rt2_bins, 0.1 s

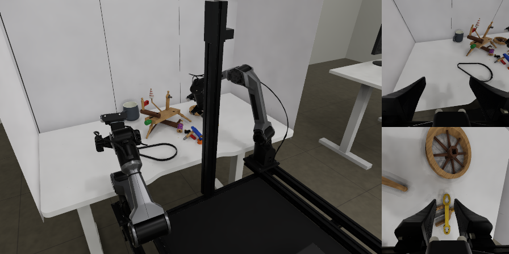R 392 -237 47, 24 -38 -89, 4 -92 40, 37. L 111 295 190, 84 -6 -54, -10 -99 -4, 100. Camera -711 420 705, 77 -40 -50, -46 -89 0

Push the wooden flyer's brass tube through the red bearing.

0 128 127 126 128 128 128 161 128 128 128 128 128 128 0
